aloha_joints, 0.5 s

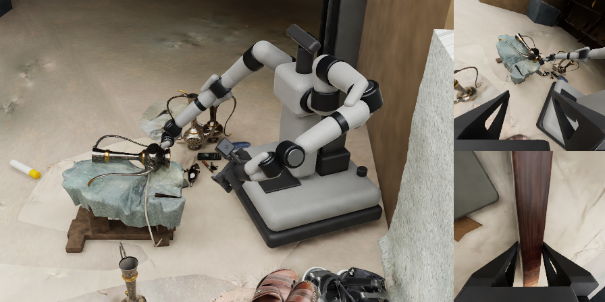R joints -33 32 -45 -38 -20 4 -31, 493 -394 28, 30 -6 -95, 91 -27 30, 43. L joints -94 84 -95 -88 82 8 -69, 392 297 500, 35 -83 -43, -80 -50 33, 77. Camera 781 1444 1393, -27 -78 -56, -94 33 0
[-1.638, 1.463, -1.655, -1.544, 1.439, 0.143, -1.198, 0.86, -0.571, 0.550, -0.779, -0.663, -0.346, 0.071, -0.549, 0.48]

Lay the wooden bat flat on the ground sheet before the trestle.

[-1.638, 1.463, -1.655, -1.544, 1.439, 0.143, -1.198, 0.86, -0.754, 0.927, -1.211, -1.262, 0.052, 0.356, -0.437, 0.00]
